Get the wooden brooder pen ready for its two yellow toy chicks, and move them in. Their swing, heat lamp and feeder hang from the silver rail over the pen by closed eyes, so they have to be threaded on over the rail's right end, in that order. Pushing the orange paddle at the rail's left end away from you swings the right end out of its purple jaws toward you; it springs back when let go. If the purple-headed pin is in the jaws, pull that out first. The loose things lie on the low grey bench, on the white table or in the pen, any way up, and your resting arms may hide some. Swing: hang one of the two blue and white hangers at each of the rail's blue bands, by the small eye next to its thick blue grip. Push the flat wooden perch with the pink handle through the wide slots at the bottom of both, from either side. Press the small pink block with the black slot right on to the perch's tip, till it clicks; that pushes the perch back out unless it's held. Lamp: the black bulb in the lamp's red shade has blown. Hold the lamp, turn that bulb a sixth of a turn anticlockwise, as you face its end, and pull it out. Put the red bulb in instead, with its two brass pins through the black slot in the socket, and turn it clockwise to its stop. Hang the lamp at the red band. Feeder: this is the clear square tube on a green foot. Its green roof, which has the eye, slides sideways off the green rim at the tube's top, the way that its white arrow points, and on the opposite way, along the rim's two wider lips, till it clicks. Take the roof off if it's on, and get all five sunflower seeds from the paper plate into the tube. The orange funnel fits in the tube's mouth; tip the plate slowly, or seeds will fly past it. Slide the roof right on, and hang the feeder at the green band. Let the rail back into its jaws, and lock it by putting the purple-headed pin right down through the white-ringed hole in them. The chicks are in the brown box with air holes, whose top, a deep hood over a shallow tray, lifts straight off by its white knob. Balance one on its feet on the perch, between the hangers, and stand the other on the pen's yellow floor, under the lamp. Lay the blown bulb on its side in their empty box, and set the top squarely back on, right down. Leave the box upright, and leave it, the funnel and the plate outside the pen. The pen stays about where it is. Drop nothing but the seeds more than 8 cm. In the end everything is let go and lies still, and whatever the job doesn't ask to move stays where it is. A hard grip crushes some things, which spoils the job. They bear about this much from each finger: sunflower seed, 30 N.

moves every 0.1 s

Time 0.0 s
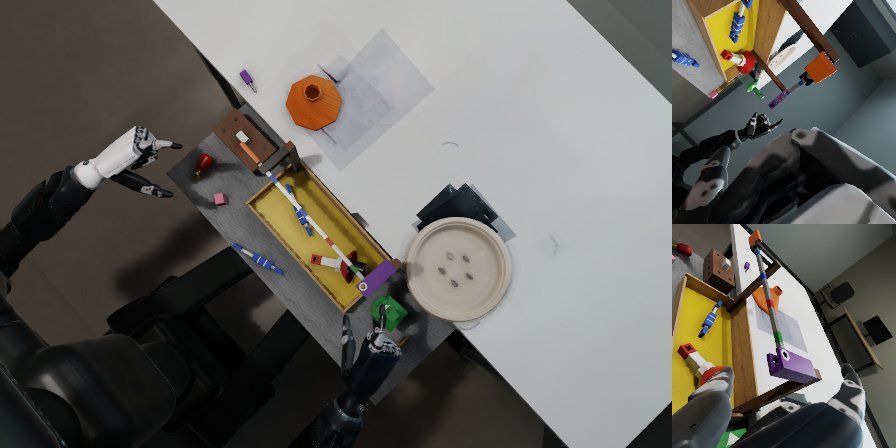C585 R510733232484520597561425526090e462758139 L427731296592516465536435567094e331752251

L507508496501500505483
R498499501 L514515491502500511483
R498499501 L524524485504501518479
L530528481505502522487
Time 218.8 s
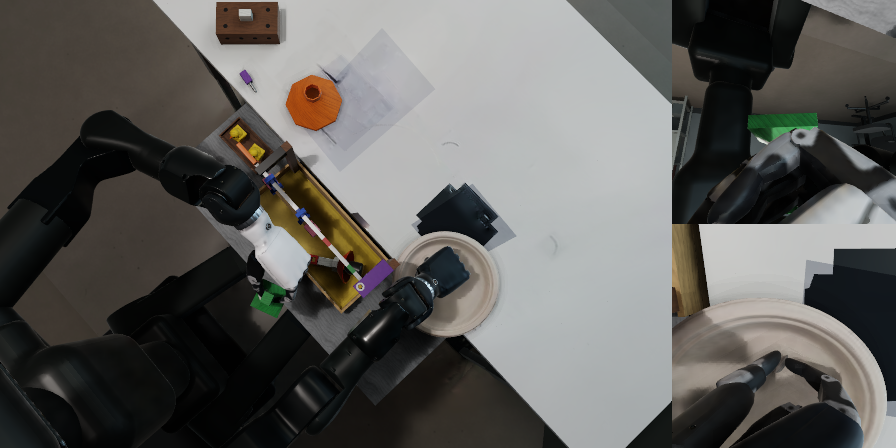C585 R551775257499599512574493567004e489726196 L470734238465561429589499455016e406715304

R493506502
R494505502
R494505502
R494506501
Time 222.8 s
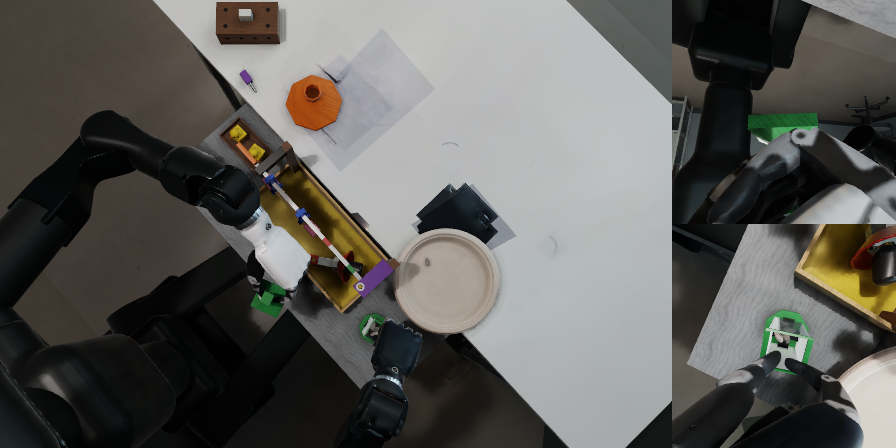C585 R522765219485599503532501595004e490742151 L470734238465561429589499455016e406715304

hold
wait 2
R502493505500503500505
R504486510500505501505
R515491526501512501511e513487520
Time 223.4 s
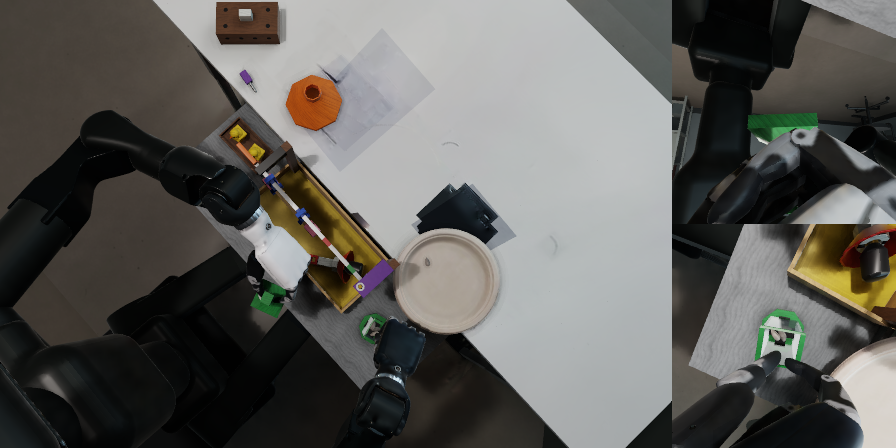C585 R523763221484599505538502593005e492741154 L470734238465561429589499455016e406715304

R523498542501519501511e511487534
R530502548501521500515
R530500554503520501512
R527505556504517502508
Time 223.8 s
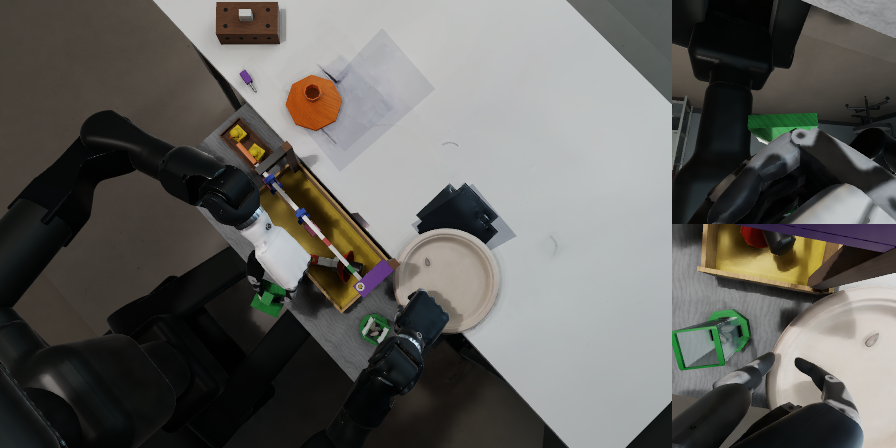C585 R537765237486598511564501577018e494736169 L470734238465561429589499455016e406715304

R528506555504515501500
R526507550503513501500
R524507546503511501500e493470559
R512511533502506500500e491479543
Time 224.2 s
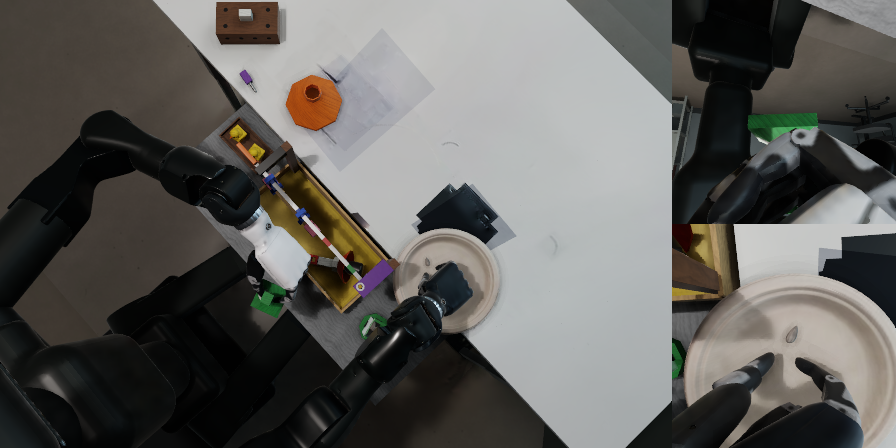C585 R550770251489598518579497562019e493728188 L470734238465561429589499455016e406715304

R495517525
R492515514
R494514504
R497509502500499501490
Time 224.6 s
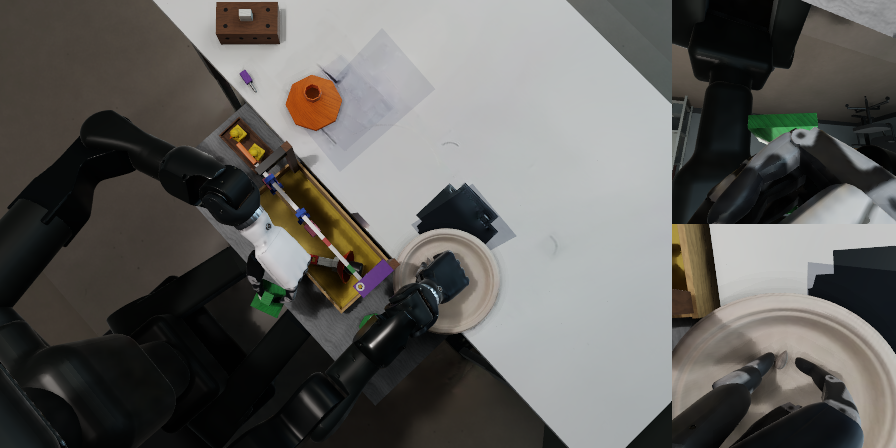C585 R549775256489598518578497562018e492726193 L470734238465561429589499455016e406715304

R497507502500499501490
R496508502500499501490
R496508502500499501494
R495507501
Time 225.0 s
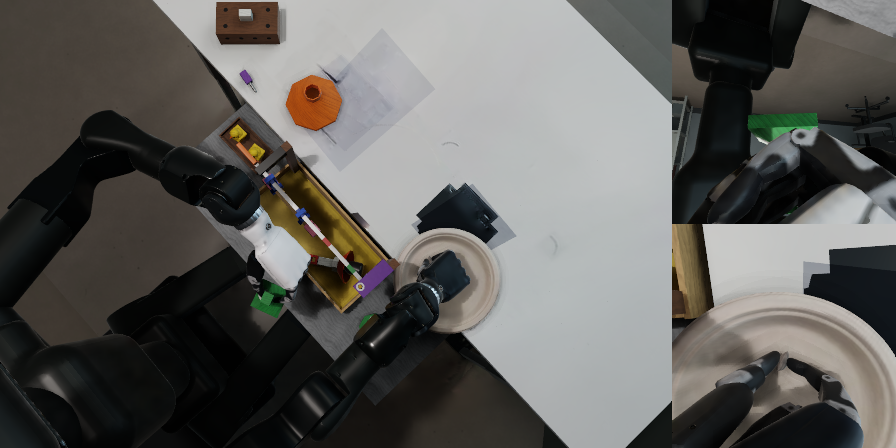C585 R550776256490598519578496562006e492725194 L470734238465561429589499455016e406715304

R495505501e495502505
R495505500e495502504
R493506502
R493505502
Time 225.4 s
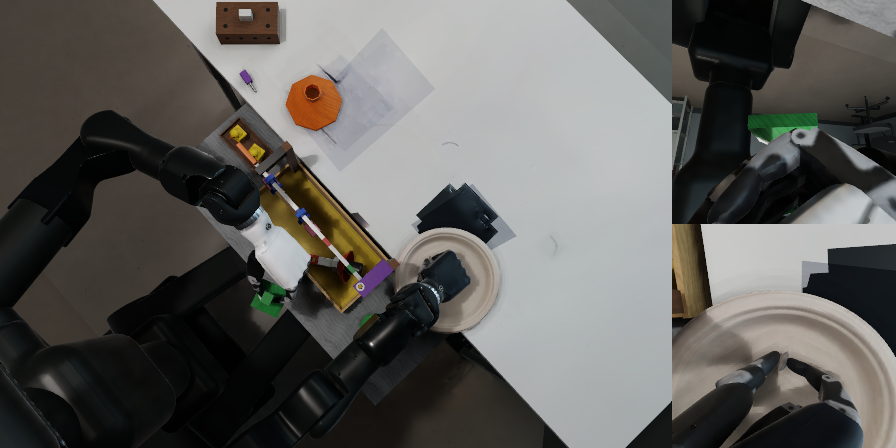C585 R550775256490598519578496562006e491725195 L470734238465561429589499455016e406715304

R495505500
R495505500
R496504500
R496504500
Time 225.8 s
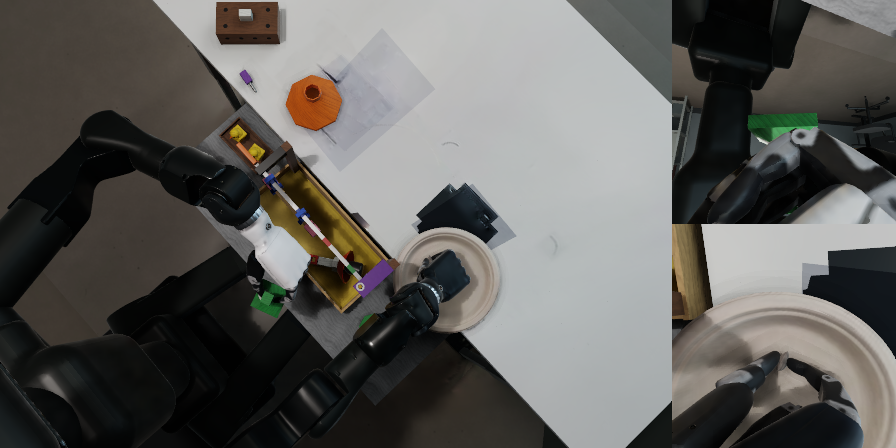C585 R550776256490598520578496562006e491726195 L470734238465561429589499455016e406715304

R496504499
R496504499
R497504499
R498504499
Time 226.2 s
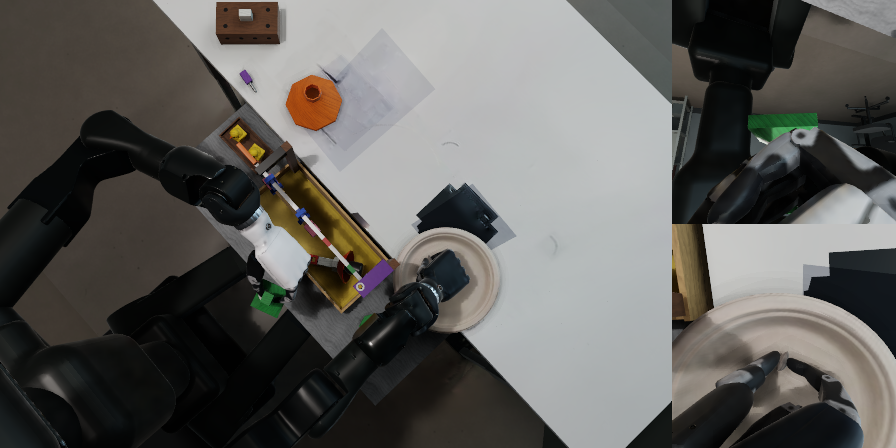C585 R550776257490598519578496563006e491726195 L470734238465561429589499455016e406715304

R498503499
R498503499
R498503499
R498503499
R498503499
R498503499
R498503499
R498503499
R498501498
R499499497498500501500
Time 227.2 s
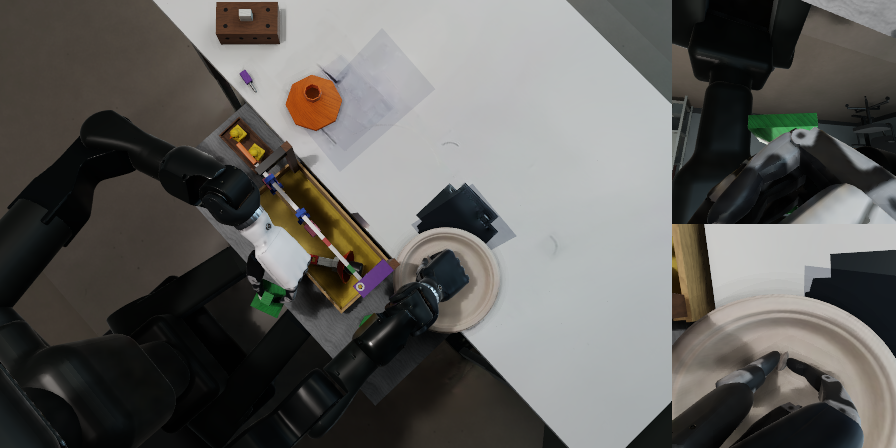C585 R549776257489598519578497563006e491726195 L470734238465561429589499455016e406715304

R501489496
R503479496
R500472488501498498500
R497467480502494497500
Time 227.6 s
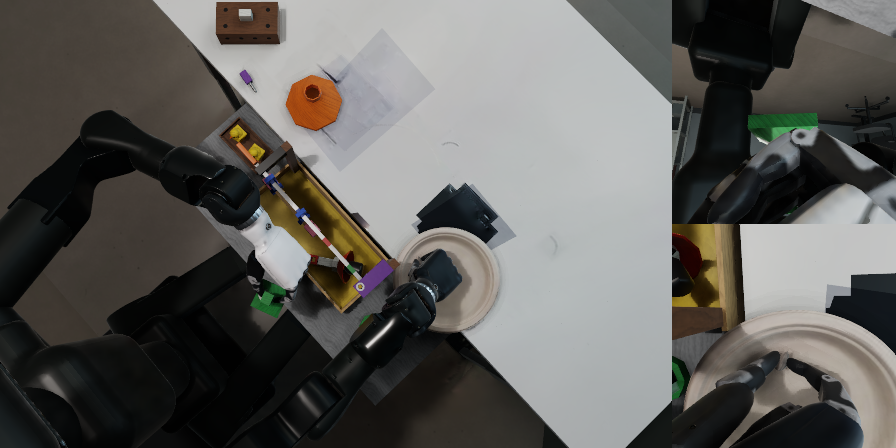C585 R543771255483597516574502567006e490729192 L470734238465561429589499455016e406715304

R493476465501491497500
R489485455501489498500e498528461
R486489452501488499500e498525458
R484491454500488499500
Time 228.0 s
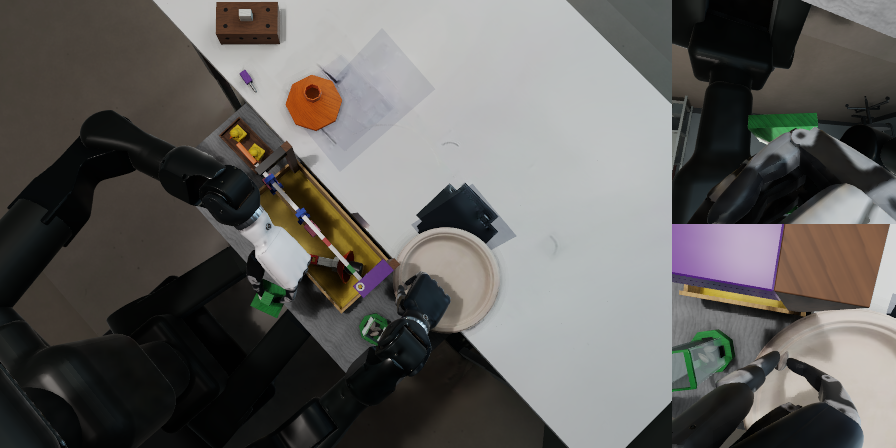C585 R533766241477596512559504580006e489738178 L470734238465561429589499455016e406715304

R483490451500487498500
R483488449500487498500
R485490451499488498500e515498437
R489490453498489497500
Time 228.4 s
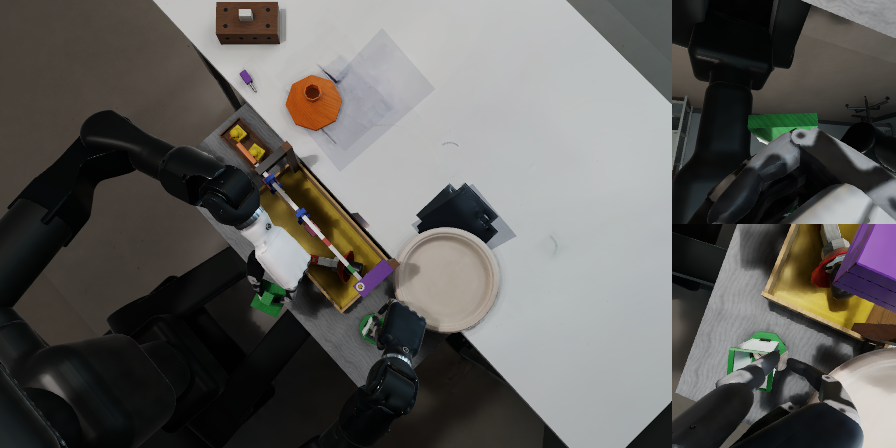C585 R520764226471595506539506592006e490742162 L470734238465561429589499455016e406715304

R503496464499496496500
R510502479500500496500
R506501493501500497500e508492481
R506496498501500497500e509490486
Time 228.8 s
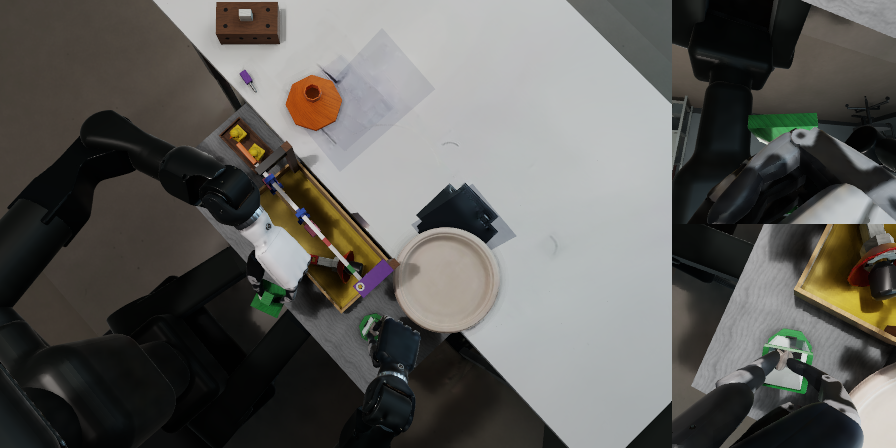C585 R519767219470595503535508593006e492741151 L470734238465561429589499455016e406715304

R512491496501502496500
R512489499502502496500
R509490502502502496500
R508490502502502497500
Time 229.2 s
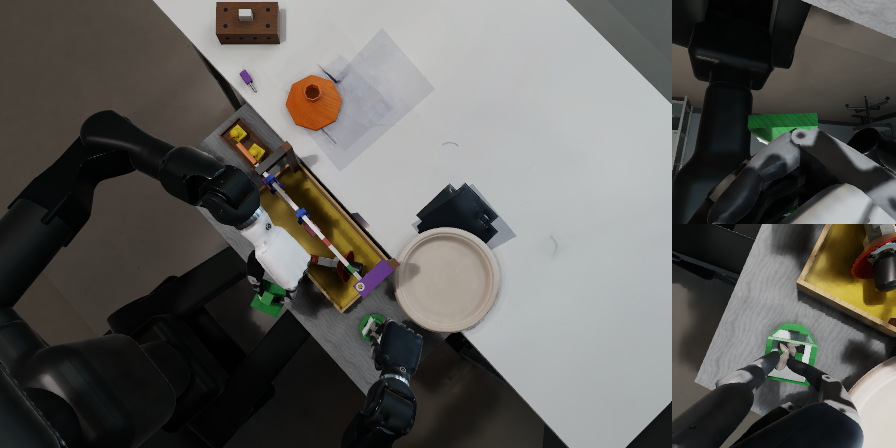C585 R520767218472596504536507593006e493740150 L470734238465561429589499455016e406715304

R505493501
R504495501
R502497501
R501498501
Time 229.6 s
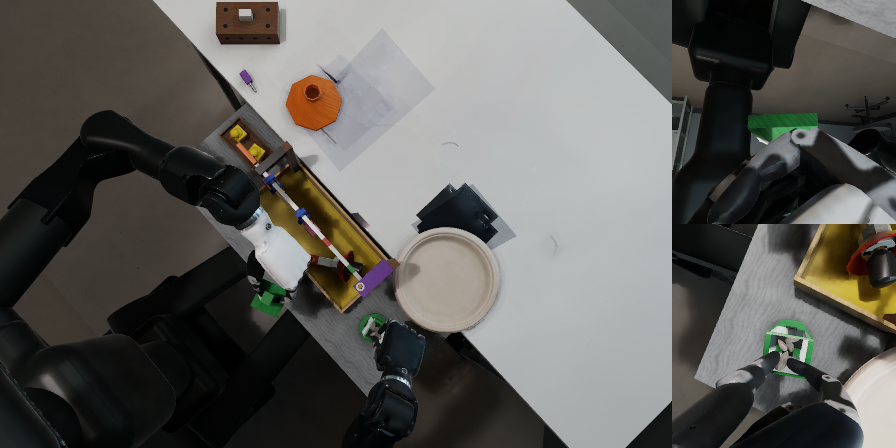C585 R521765219473596505537506593006e493740150 L470734238465561429589499455016e406715304

hold
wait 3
R500500500500500500510
R500500500500500500510
hold
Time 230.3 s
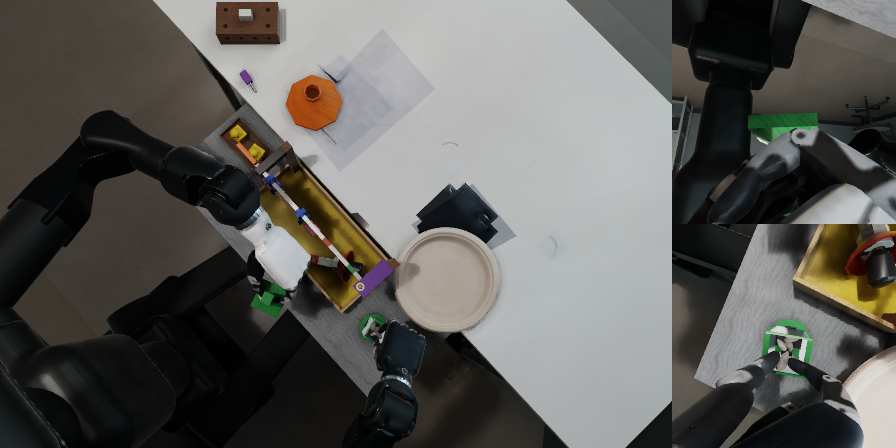C585 R521765219473596505537506593007e493740150 L470734238465561429589499455016e406715304

hold
hold
hold
R500500500500500500514
R500500500500500500514
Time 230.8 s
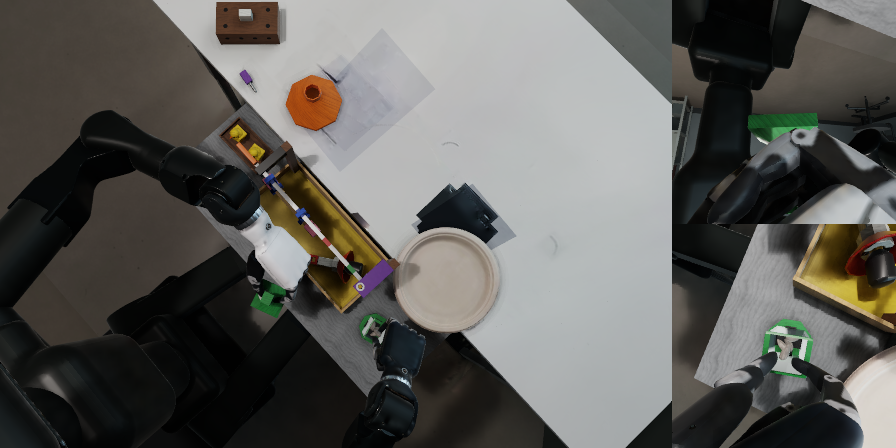C585 R521765219473596505537506593015e493740150 L470734238465561429589499455016e406715304

R500500500500500500508
hold
hold
hold
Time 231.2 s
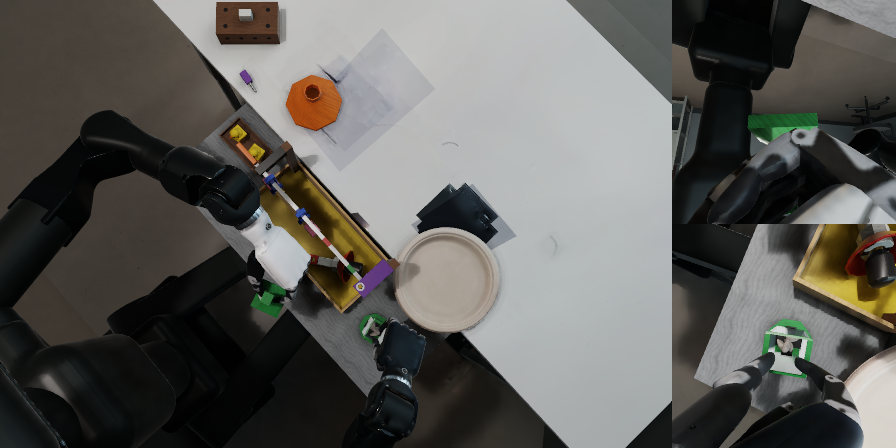C585 R521765219473596505537506593018e493739150 L470734238465561429589499455016e406715304

R500497500
R500495500
R497492498505505501512e502496484
R493491496509511502512e495502476
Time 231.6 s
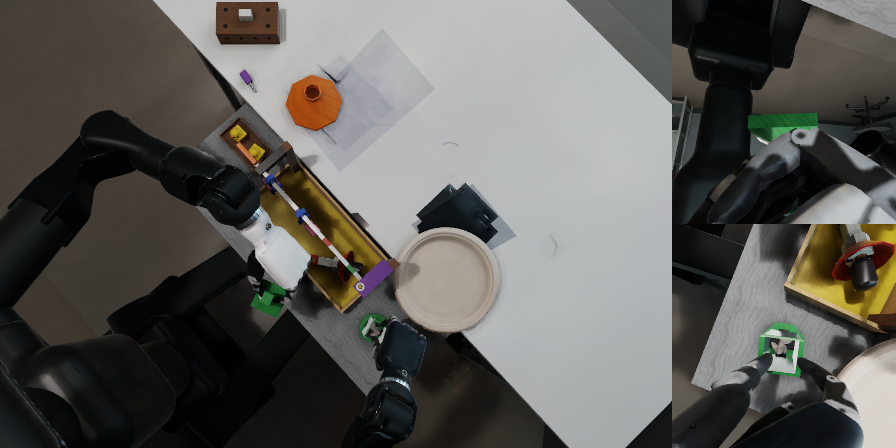C585 R521761220473596512542500591024e493740147 L470734238465561429589499455016e406715304

R492496487512517502520
R487503484514520504516
R482510483516521507521
R478513485518521508517
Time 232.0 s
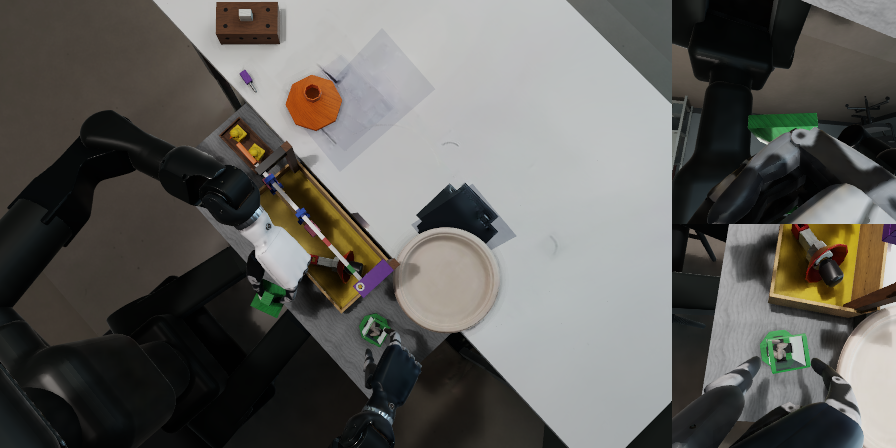C585 R519758216478588541566482573049e481748139 L470734238465561429589499455016e406715304

R478514485519522509509
R478515486520520510500e423539507
R478515488523521511500e415535517
R476515491525521512500
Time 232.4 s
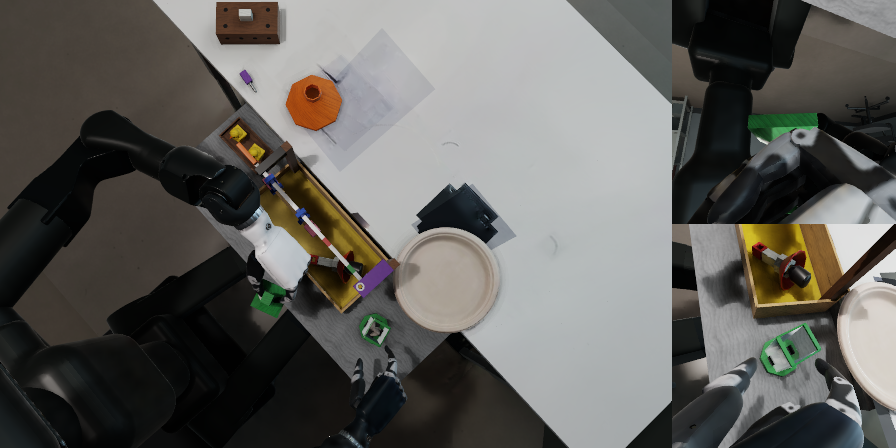C585 R516759209490570571586470541052e456760141 L470734238465561429589499455016e406715304

R475517492526521513500
R479517490526522512500e415509538
R484519495526524511500e421502548
R486520505528524511500
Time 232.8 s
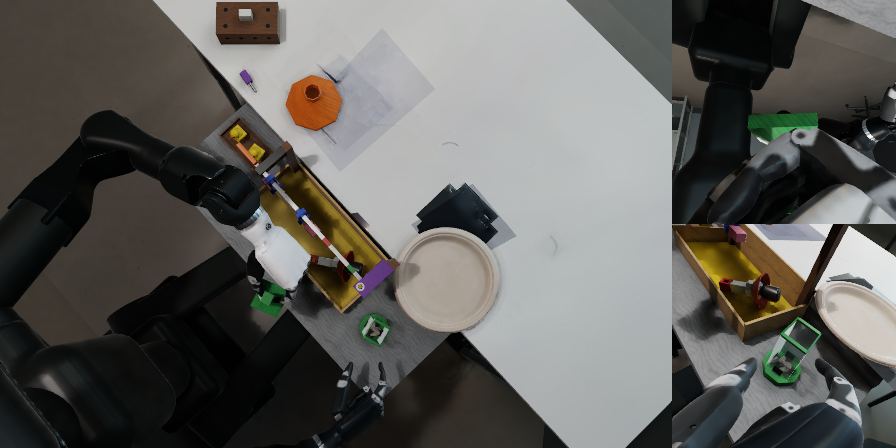C585 R513763204512540591596471501052e429763152 L470734238465561429589499455016e406715304

R492522515528524510500
R495517512516515507500e471493525 Le501499500
R492509512507503505500e489498501 Le501499500
R497502501e499501487 Le501499500
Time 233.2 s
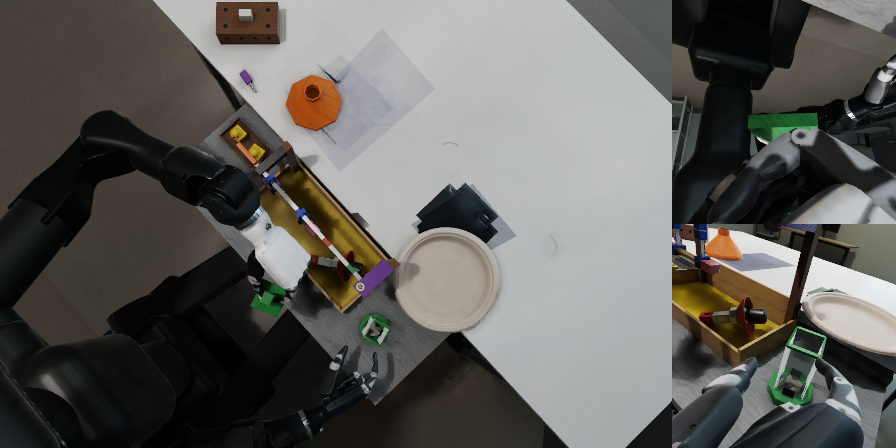C585 R512767209524522594596480480052e418762162 L470734238465561429589499455016e406715304

R506511501508512502500
R505510503508511501500e493498507 Le501499500
R496508509505503503500e496499498 Le501500500
R502507508509508501500
